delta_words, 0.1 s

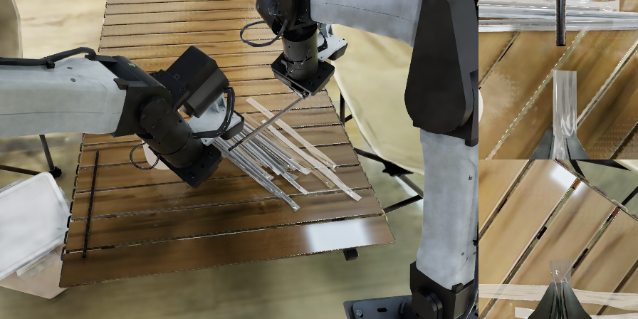R 157 465 531, 27 92 27, 72 0 -70, 5. L -39 474 333, 26 93 26, 72 0 -70, 7. Camera 551, 4 80 60, 100 -5 0

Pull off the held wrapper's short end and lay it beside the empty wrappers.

R right 0 tipaway 0 close 5 L left 7 up 3 near 7 tipleft 1 close 2
